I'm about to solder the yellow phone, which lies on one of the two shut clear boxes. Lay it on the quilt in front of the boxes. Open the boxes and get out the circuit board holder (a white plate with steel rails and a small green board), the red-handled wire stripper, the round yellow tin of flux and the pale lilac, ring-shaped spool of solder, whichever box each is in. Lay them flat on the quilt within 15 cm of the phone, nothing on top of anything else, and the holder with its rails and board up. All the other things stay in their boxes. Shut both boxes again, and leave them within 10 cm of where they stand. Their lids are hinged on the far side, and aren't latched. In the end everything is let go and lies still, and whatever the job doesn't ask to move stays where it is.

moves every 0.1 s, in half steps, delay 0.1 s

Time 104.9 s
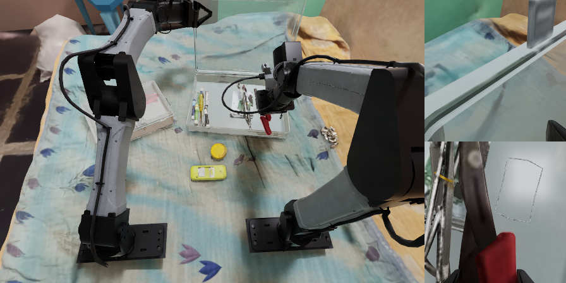C561 R544627351494591541599499516031 L498589423578528556562483423061

R432494420504442503490
R432496420503442501490
R433496417501442502490
R434496415501442502490
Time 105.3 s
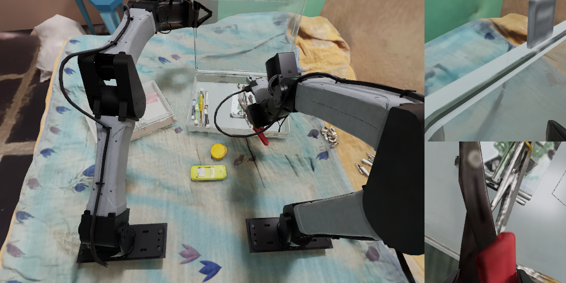C561 R535626340483590540590498543031 L498589423578528556562483423061

R435498412501444502490
R436502409499444503490
R436502409499444503490
R438504410498444501490
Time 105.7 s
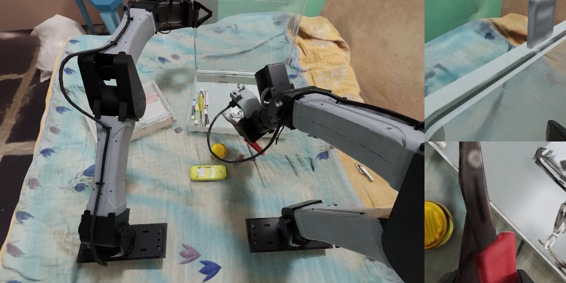C561 R525626329473590535575497566031 L498589423578528556562483423061

R439504407498444501490
R441504407496444502490
R443504406496446502490
R446506407496446502490
